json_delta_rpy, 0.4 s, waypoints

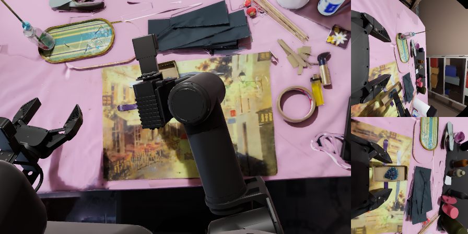R 324 -53 56, 33 6 -94, 18 -98 0, 90. L 275 208 141, 83 -15 -54, -17 -99 2, 108. Camera 151 -204 847, 11 17 -98, 1 -99 -17

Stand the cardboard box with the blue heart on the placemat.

{"right": {"position": {"x": -1.5, "y": 20.3, "z": -10.8}, "rotation": {"roll": -0.3, "pitch": 4.2, "yaw": -0.2}, "grip": 0.82}}
